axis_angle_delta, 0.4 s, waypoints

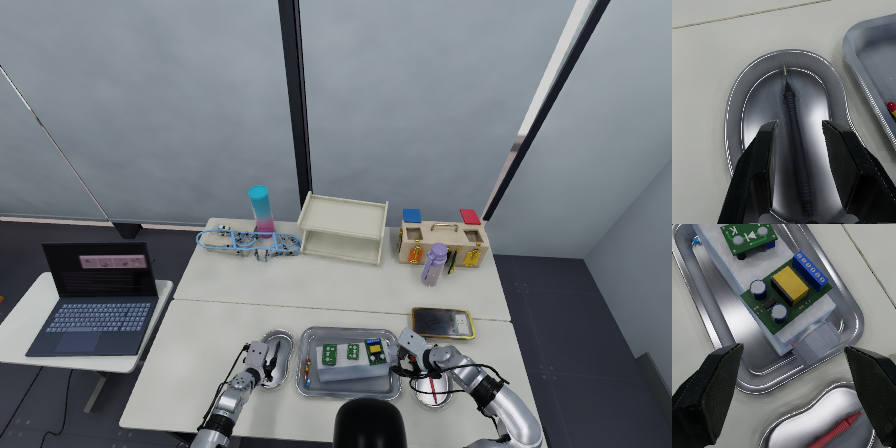R 293 -100 140, 33 60 -73, 88 -48 0, 68. L 311 261 58, 77 -23 -60, -28 -96 1, 31. Camera -75 47 1052, 68 3 -73, 5 -100 0

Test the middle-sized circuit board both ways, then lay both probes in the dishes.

right position: -1.1 -8.0 -3.0; rotation: 0.22 -0.20 -0.95 26.5; gripper: 6.9
left position: 0.0 0.0 0.0; rotation: -0.86 -0.50 0.12 0.1; gripper: 3.0
